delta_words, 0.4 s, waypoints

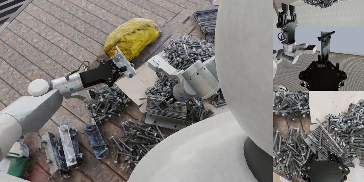R 104 696 416, -23 93 30, 77 -2 64, 25. L -43 564 465, 93 -3 36, -36 -9 93, 3. Camera 811, 0 83 56, 100 0 0

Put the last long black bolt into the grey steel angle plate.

R left 1 down 50 near 10 tipnear 1 cw 4 tipleft 1 open 1 L right 0 close 3
